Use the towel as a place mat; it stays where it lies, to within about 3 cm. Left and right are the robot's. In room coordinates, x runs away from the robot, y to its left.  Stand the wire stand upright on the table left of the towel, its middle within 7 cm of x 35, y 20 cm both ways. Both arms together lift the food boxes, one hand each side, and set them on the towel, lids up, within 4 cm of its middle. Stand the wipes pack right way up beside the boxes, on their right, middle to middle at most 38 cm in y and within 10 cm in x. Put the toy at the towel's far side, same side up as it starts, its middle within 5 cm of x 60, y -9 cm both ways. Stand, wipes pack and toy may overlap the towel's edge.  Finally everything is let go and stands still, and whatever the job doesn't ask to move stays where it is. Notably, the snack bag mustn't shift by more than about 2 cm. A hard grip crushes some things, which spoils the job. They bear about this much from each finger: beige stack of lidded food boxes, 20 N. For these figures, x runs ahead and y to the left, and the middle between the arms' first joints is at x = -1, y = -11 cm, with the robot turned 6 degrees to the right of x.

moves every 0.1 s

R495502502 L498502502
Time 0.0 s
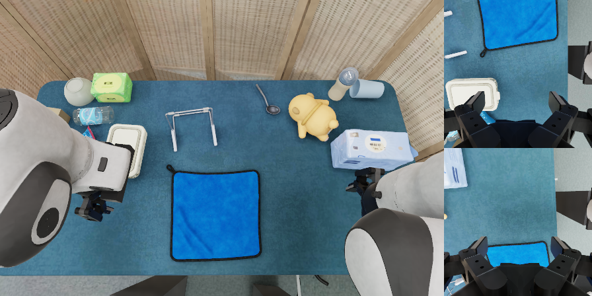C569 R565638267498600502487502401085e552554149 L441638281500600500490500401085e427554163

R489504505 L496505504500500499500
R474510512500500502500 L489512511500500497500
R464515517500499503500 L484517516500500496500
R453519523500499504500 L480521521499500494500
R448520525501500504500 L480522523499500494500
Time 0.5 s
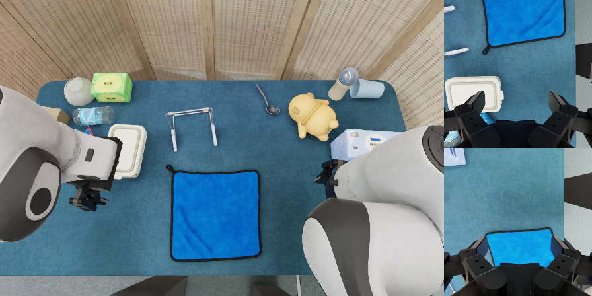C569 R548644275494600502488501401085e554551158 L434646287506600499490500401085e427551172

R445520526500500504500 L478523524499500494500
R446521525500499504500 L478523524500500494500
R447520527500499505500 L479523523500500493500
R446520527501500505500 L478522524500500493500
R446520525500500504500 L479523524499500494500
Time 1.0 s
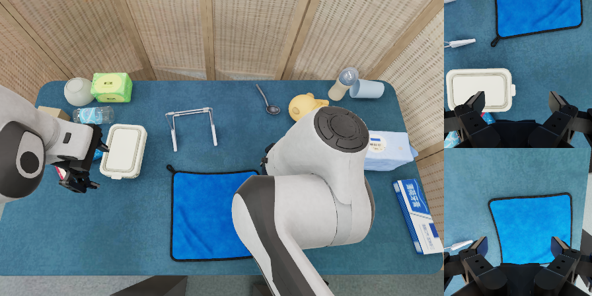C569 R520655287486599503489501401085e552547179 L422658299517598498490500400085e426547191

R445520525500499504500 L479523525499500494500
R446520526500499504500 L480523525499500494500
R447521527501500504500 L478523525500500493500
R446521526500500504500 L479523524500500494500
R445520525500499504500 L479523524500500494500
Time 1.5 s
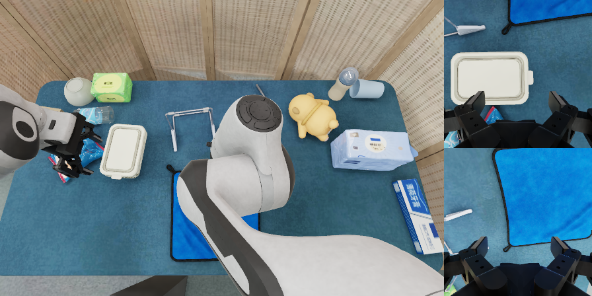C569 R491666300479598503490501400085e547549203 L410670310528596497491500400085e425548215

R446520526500499505500 L479523524499500494500
R446520527501499504500 L478522524499500493500
R447521526500499504500 L477522524499500493500
R446521526500500504500 L478522525500500493500
R446520527500500504500 L481520522500500494500
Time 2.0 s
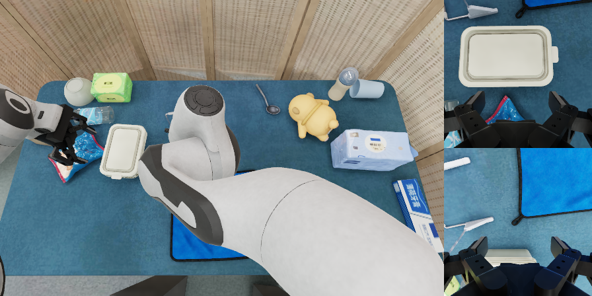C569 R463677312471596503491500400085e539560225 L399682322538592496491499400085e424556237

R446520526501499504500 L484517519500500495500
R451518523500499503500 L490510512500500497500
R459516521500500503500 L494506508500500498500
R474510515 L498502504
R483506509 L500501502
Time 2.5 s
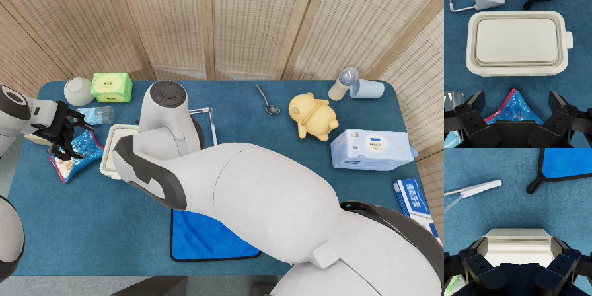C569 R443685322466594503492500400085e530573239 L395686326542591496491499400085e422562245

R494502503
R497500502
hold
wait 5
R499504500 L501503500
R498507500 L503506500
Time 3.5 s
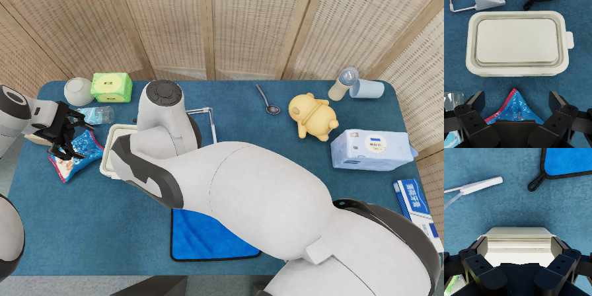C569 R442686322466594502492500400085e528575240 L395687326542591496491499400085e422562246

R494515501 L507515500
R491521502501499501500 L509521500
R488529502 L513529499
R487533502 L514532500
R488529503 L513529500
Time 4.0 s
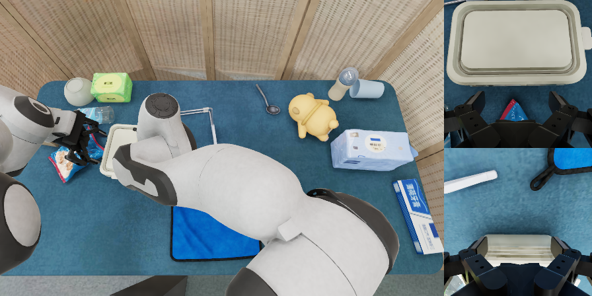C569 R437699322466594502493500400085e525582244 L401700326542591495491499400085e422566251

R489524503 L511524500
R494514502 L506514500
R496509501 L504509500500500499500
R496503501 L504504500
R494500502 L505501500
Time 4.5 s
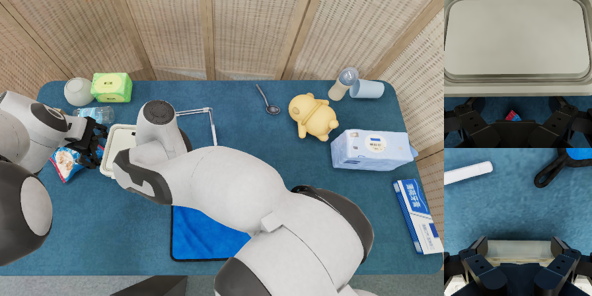C569 R434706323466594503493500400085e522588247 L404706326543590495491499400085e423569254

R494500501 L505499500
R495500501 L505499500
R497499501 L505499499
R497499501 L505499499
R497499500 L504499499
R497499500 L504499499
R497499500 L504499499
R497499500 L504499499
R497499500 L504499499
R497499500 L504499499
R496494500 L504495499
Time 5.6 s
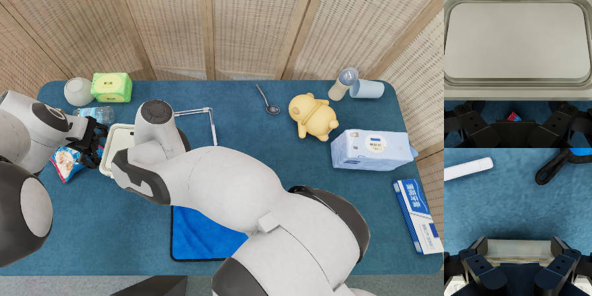C569 R433706323466594503493500400085e521588246 L405706326543590496491500400085e423568253

R496489500 L505490499
R496479500 L505480498
R497472499 L505473497
R497476499 L505477497
R497483499 L506485497
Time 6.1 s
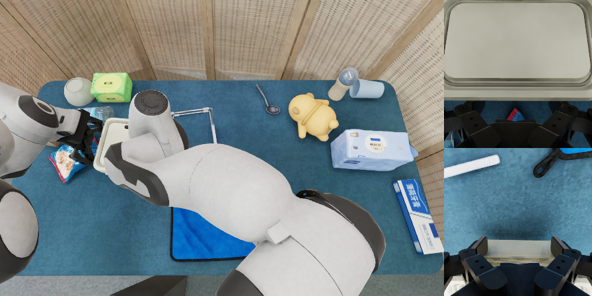C569 R433696323467594503493501400085e522583244 L404696326543590497492500400085e423564248

R497495499 L505496497
R497498499 L505498498
R496498499 L505499497
R496498499 L505499498
R496497499 L505499498
R496497499 L505499498
R496497499 L505499498
R496498499 L505499498
R500498497 L509499495
R505498494 L514499492
R517498487500499501500 L526499484
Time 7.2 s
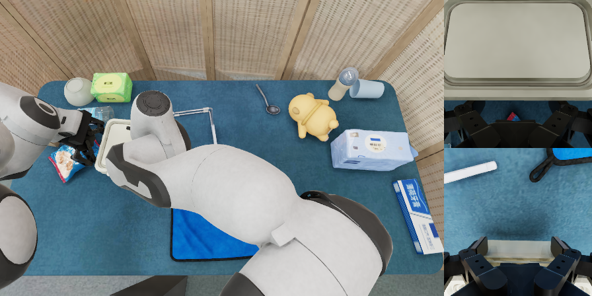C569 R436696322467594502493500400085e524581243 L407696324543590496492499400085e424562246

R526498481 L534499479500499500500
R535498475 L544500472
R539498472501499502500 L548500469500499500500
R541498471 L550501467
R541497471501498502500 L549501468500499500500
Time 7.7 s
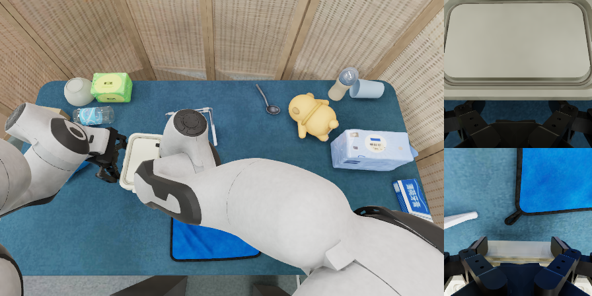C569 R456696309467594501496500400085e535569236 L428696311542591497494500400085e429555235

R540497471 L548501468500499500500
R540498471 L548500468500499499500
R540498472501499501500 L549500469500499499500
R540498472501498501500 L548500469500499500500
R540498472 L549501469500499500500
